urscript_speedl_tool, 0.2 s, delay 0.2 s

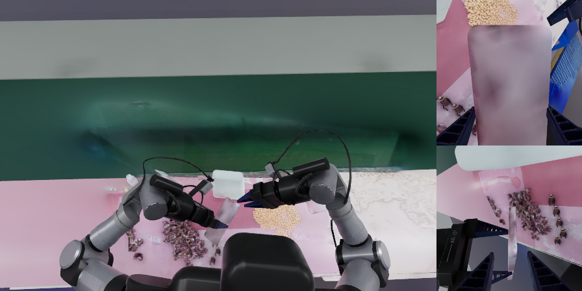R 93 968 269, -75 66 4, 65 75 -16, 39. L 14 1016 218, 72 69 -6, 57 -64 -52, 76. Camera 1234, 1 89 45, 100 -1 0

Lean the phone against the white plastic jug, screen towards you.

speedl(in_tool([-0.001, 0.000, 0.079, 0.00, 0.00, 0.00]), a=5) # right
rq_move(165) # right
speedl(in_tool([0.000, 0.000, 0.000, 0.00, 0.00, 0.00]), a=5) # left
rq_move(119) # left
